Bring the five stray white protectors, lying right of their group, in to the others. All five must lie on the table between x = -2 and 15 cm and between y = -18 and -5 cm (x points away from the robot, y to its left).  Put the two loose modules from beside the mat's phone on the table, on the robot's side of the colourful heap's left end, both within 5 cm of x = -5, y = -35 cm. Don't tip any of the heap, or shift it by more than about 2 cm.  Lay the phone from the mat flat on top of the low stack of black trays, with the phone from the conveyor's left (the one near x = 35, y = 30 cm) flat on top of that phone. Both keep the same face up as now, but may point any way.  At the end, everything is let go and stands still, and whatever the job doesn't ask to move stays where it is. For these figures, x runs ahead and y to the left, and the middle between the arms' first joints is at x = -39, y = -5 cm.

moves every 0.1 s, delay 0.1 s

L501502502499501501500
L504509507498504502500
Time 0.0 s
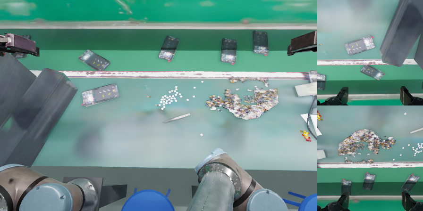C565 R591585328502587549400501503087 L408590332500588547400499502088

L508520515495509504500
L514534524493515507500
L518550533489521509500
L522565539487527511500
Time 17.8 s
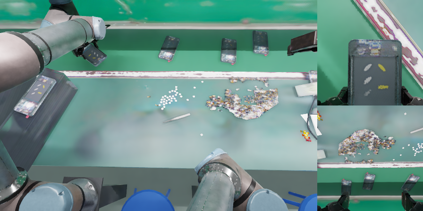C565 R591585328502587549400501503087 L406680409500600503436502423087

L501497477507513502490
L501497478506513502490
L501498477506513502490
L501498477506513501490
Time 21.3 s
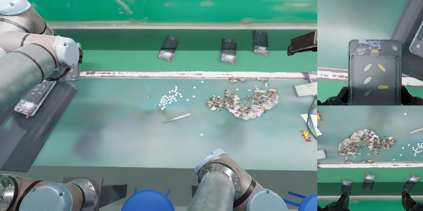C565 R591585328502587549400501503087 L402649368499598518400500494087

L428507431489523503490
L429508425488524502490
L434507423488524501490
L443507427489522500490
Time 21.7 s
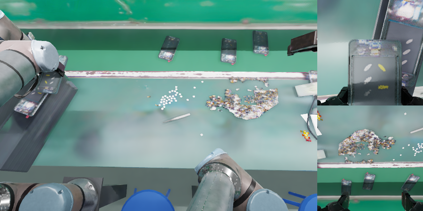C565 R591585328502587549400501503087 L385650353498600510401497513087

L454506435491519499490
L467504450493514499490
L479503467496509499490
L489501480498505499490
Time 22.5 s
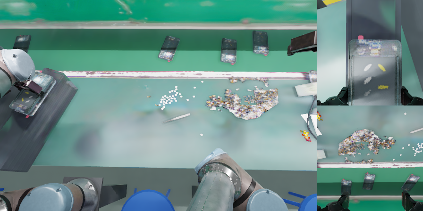C565 R591585328502587549400501503087 L371652334500600500405500532087

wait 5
L500503501
L500505501
L500507501
L500508500
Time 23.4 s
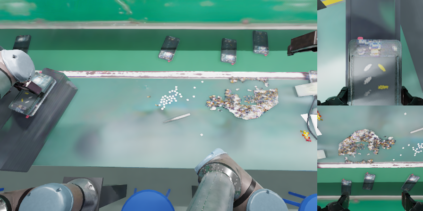C565 R591585328502587549400501503087 L371652334500600500405499532087

L500508500500500500514
L500508500
L500508500
L500508501
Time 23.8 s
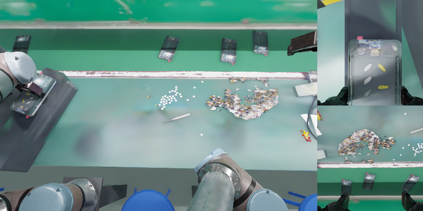C565 R591585328502587549400501503087 L371654334500600500405499532087

L500506501
L500504501
L500489500
L500474500
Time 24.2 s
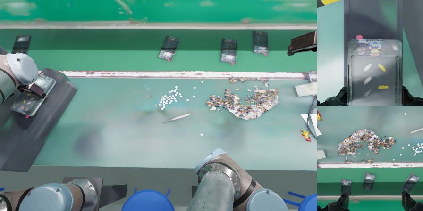C565 R591585328502587549400501503087 L371655334500600500405499532088

L504452493
L507432486
L511420479
L514412474
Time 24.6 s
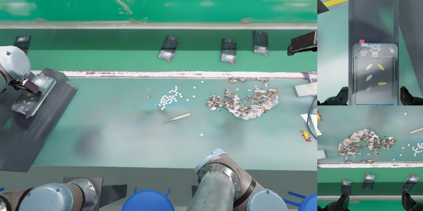C565 R591585328502587549400501503087 L371646332500600500405500532088

L512431478
L508451484
L505472491
L503485496
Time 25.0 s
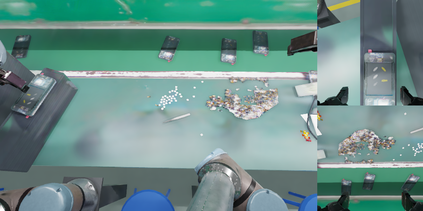C565 R591585328502587549400501503087 L374629327500600500405500532088

L502492498
L501496500
L501498500
hold
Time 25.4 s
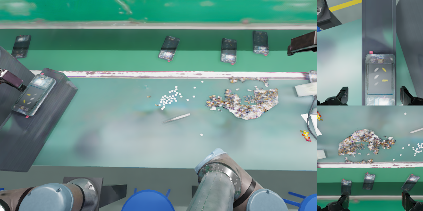C565 R591585328502587549400501503087 L374627326500600500405500532088

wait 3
R500505504499499500500
R498520515496497501500
R493544531492493503500
R482574549487488504500
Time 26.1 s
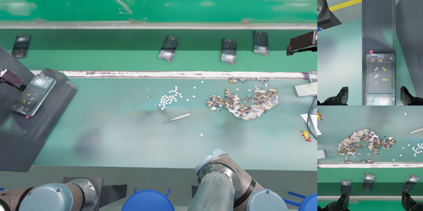C565 R591587330502587548400501502087 L375626326500600501405499532088

R465606563482484504500
R467592552485486503500
R447615554482484501500
R456587537487488500500
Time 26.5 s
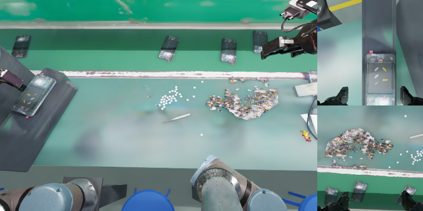C565 R585607342494593537400497491087 L375627326500600500405499532088

R435612536484485498500
R447587525488488498500
R425613520484484496500
R441588512488488497500
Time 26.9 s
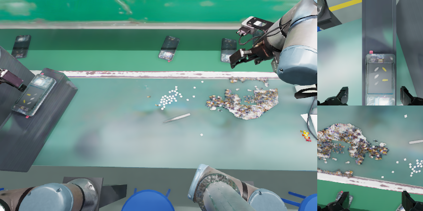C565 R572631351491596525402496480087 L375627326500600500405499532088

R422610503485485494500
R440584499489489495500
R426600488488486493500
R422606478488485492500
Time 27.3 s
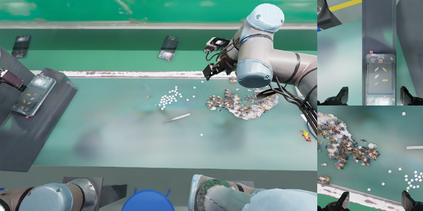C565 R556654354492599513405497470087 L375627326500600500405499532088

R437585479490488494500
R441581474491488493500
R455562476493491494500
R469543482495493496500
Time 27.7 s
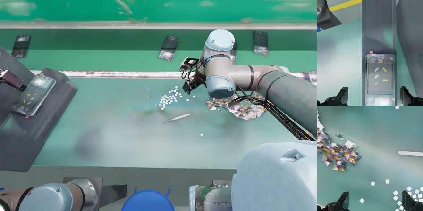C565 R540676349497600504408499460087 L375627326500600500405500532088

R481527488497496497500
R490515493498498499500
R496508496
R498504498
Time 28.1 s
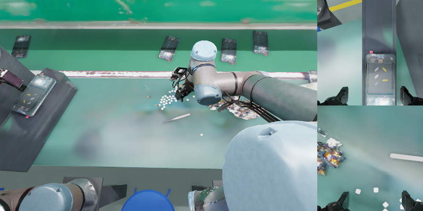C565 R534684346500600500410500456087 L375627326500600500405500532088

R499502499
hold
hold
hold
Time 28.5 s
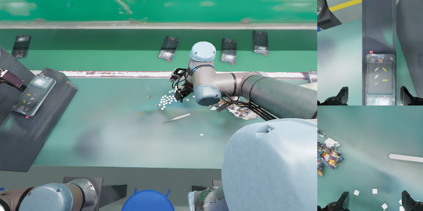C565 R534685345500600500410500456087 L375627326500600500405499532088

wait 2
R500501500500500500460
R500503500500500500460
R500505500500500500460
R500506500
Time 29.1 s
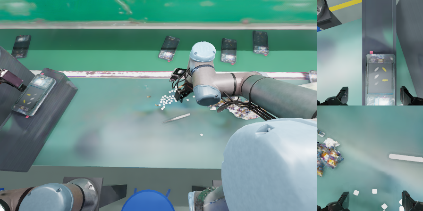C565 R533685345500600500410500456081 L375627326500600500405499532088

R500506500500500500460
R500506500500500500460
R500506500500500500468
R500505500500500500469
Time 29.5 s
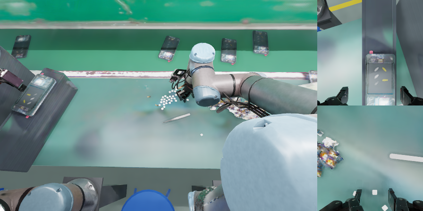C565 R533686345500600500410500456043 L375627326500600500405499532088

R500505500500500500477
R500504500500500500490
R500504500
R500504500
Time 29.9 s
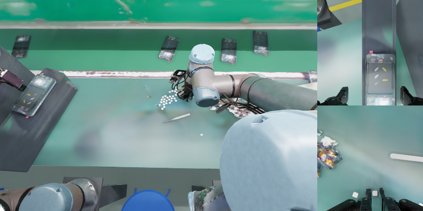C565 R533687345500600500410500456016 L375627326500600500405499532088

R500504500
R500503500
R500503500
R500503500
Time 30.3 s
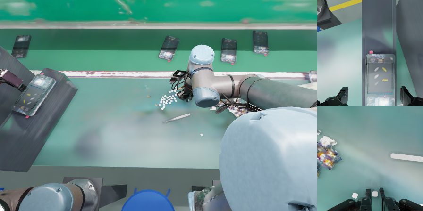C565 R533688345500600500410500456016 L375627326500600500405499532088

R500503500
R500503500
R500502500
hold
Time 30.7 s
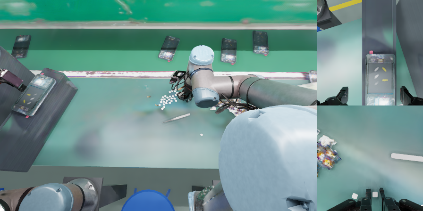C565 R533689345500600500410500456016 L375627326500600500405499532088

R500501500
R500501500
R500501500
R500501500
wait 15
R500501500
hold
hold
hold
hold
hold
hold
hold
hold
hold
hold
hold
R500500499
hold
R500500499500501500484
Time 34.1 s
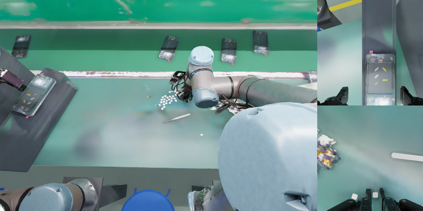C565 R533689345500600500410500456016 L375627326500600500405499532088

R500500499500501500484
R500500499500501500484
hold
R492490499500500500492
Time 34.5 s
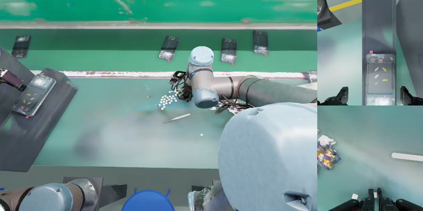C565 R534689345500600500410500456008 L375627326500600500405499532088

R485481499500500500492
R485481500500500500492
R488483502
R492489501
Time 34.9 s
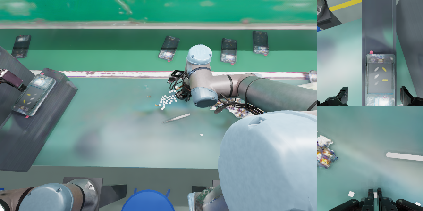C565 R531687345500600500410500456008 L375627326500600500405499532088

R496493501
R498496501
R499497501
hold
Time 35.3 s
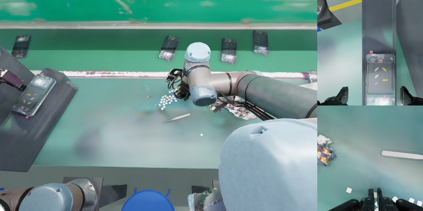C565 R530685345500600500410500456008 L375627326500600500405499532088

hold
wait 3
R498504500
R495507500
R492509500
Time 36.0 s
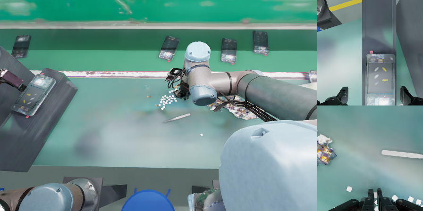C565 R529684345500600500410500456008 L375627326500600500405499532088

R490511499
R490510499
R493510499
R495509500
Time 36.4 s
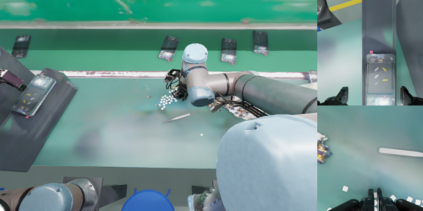C565 R528687345500600500410500456008 L375627326500600500405499532088

R497506500500500500514
R498504499500500500508
R499503499500500500508
R499502499500500500508
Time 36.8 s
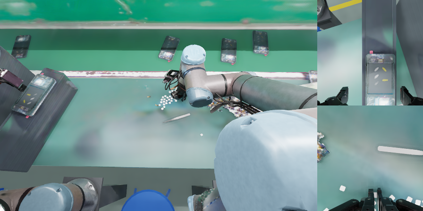C565 R527688346500600501410500456010 L375627326500600500405499532088

R508496501
R517490504
R517490504
R515491504
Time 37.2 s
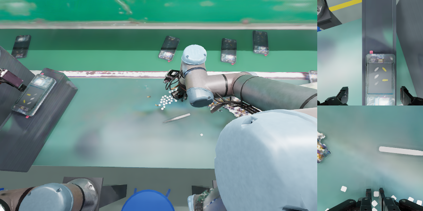C565 R528687346500600500410500456015 L375627326500600500405499532088

R509493503
R505495502
R503497502
R501498501
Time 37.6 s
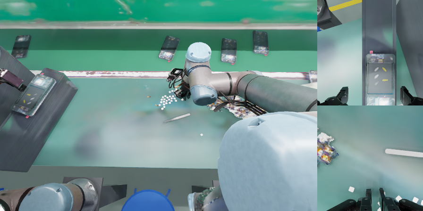C565 R531686346500600500410500456015 L375627326500600500405499532088

R501498501
hold
hold
hold
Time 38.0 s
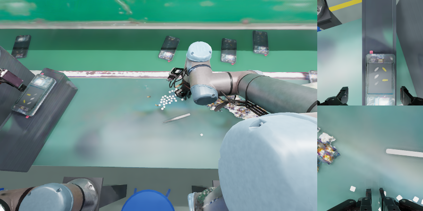C565 R531685347500600500410500456015 L375627326500600500405499532088

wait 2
R506501502500506500500
R520503507500520500500
R534504511500534500500
R538505511500538500500
R531505508499531500500
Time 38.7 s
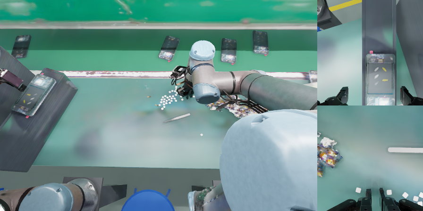C565 R535685348500600501405500469015 L375627326500600500405499532088

R521504504499521500500
R511503502499512500500
R505502500499506500500
R502502500
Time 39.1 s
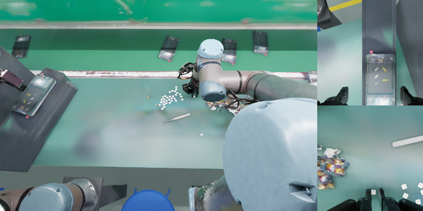C565 R541686350500600500401500489015 L375627326500600500405499532088

hold
hold
hold
hold
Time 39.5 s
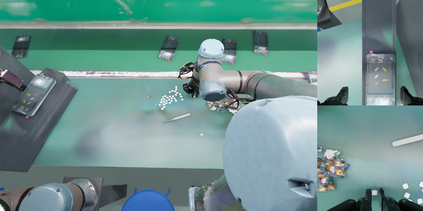C565 R541686350500600500400500491015 L375627326500600500405499532088

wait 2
R500503500
R500506500
R500508500
R500509500
R500508499
R500506499
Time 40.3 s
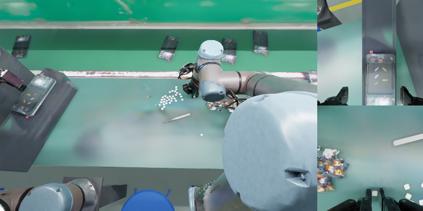C565 R541688350500600500400500491015 L375627326500600500405499532088

R500504499
R500503499
R500502499500500500484
R500501499500500500484
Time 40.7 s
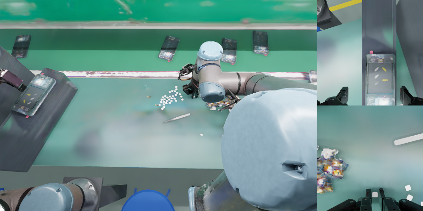C565 R541689350500600500400500491015 L375627326500600500405499532088

R500500499500500500484
hold
R488491493500500500492
R476481486500500500492
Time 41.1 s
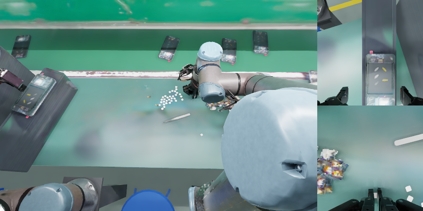C565 R541690350500600500400500491008 L375627326500600500405499532088

R476482486500500500492
R481485489
R488490493
R494494497
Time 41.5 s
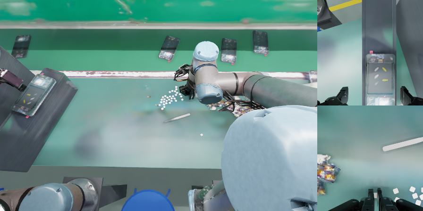C565 R536686347500600500400500491008 L375627326500600500405499532088

R497497499
R499498500
hold
hold
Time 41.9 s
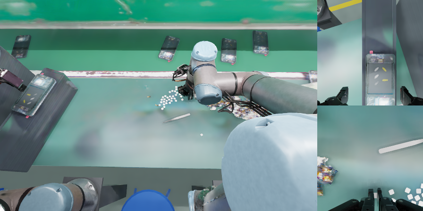C565 R535685346500600500400500491008 L375627326500600500405499532088

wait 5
R491505495
R473512484
R464516479
R468514480
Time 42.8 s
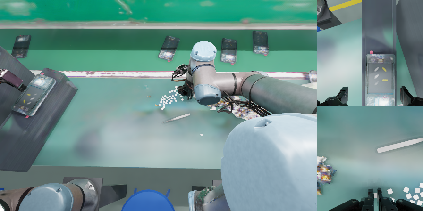C565 R533686346500600500400500491008 L375627326500600500405499532088

R477510485
R487506490
R493504494
R496502496
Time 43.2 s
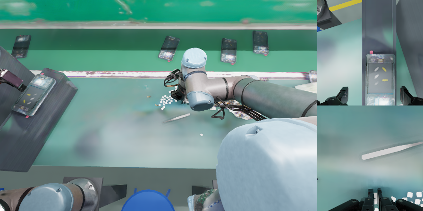C565 R527688342500600500400500491008 L375627326500600500405499532088

R498501497
hold
hold
hold
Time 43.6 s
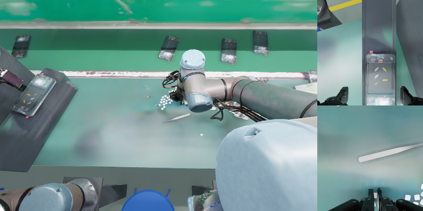C565 R526689341500600500400500491008 L375627326500600500405499532088

hold
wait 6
R500500501501500500514
R500500501500500500508
R500500501500500500508
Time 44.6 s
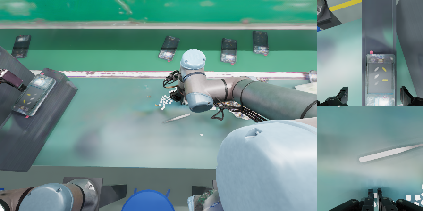C565 R526689341500600500400500491008 L375627326500600500405499532088

R500500500500500500508
R506494507
R511489514
R511489514
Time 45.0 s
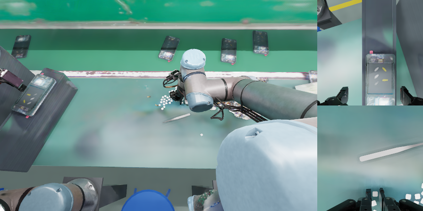C565 R527688342500600500400500491016 L375627326500600500405499532088

R509491511
R506494507
R503497503
R502498501
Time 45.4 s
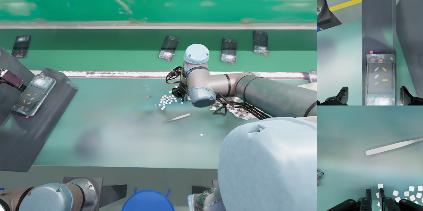C565 R529686345500600500400500491016 L375627326500600500405499532088

R501499500
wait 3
R503501506500504500500
R513501519500513500500
R526502537500525500500
R538503550500535500500
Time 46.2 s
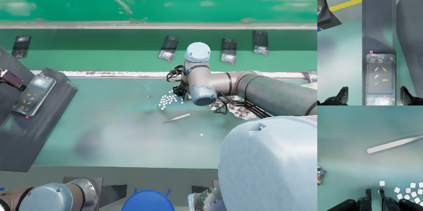C565 R530685347500600500400500495016 L375627326500600500405499532088

R544504556500539500500
R541504549500535500500
R530503535500525500500
R519503521500515500500
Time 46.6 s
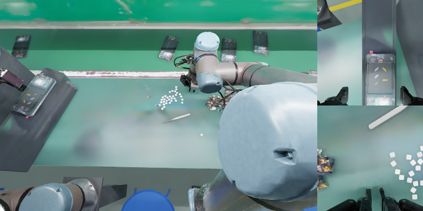C565 R540686359500600500403500523016 L375627326500600500405499532088

R510502511500508500500
R505502505500504500500
R502501502
hold
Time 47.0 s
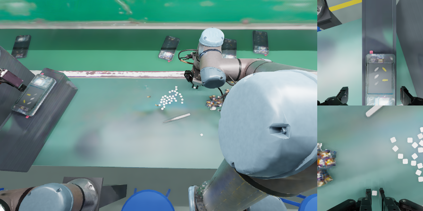C565 R543686363500600500405500533016 L375627326500600500405499532088

hold
hold
hold
hold
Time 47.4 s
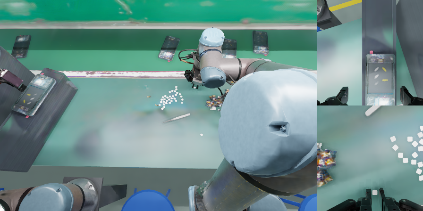C565 R543686363500600500406500534016 L375627326500600500405499532088

R499504500
R499507500
R499509500
R499510500
R500508499
R500506499
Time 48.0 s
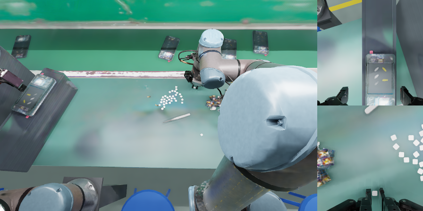C565 R543688363500600501406500534016 L375627326500600500405499532088

R500504499
R500503499
R500502499499500500484
R500501499499500500484
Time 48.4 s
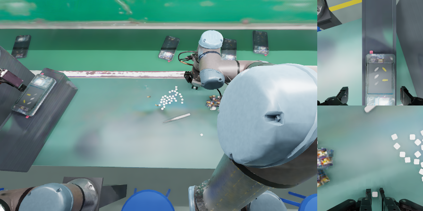C565 R543689363500600500406500534016 L375627326500600500405499532088

R500501499499500500484
hold
R487490495500500500492
R474481490500500500492
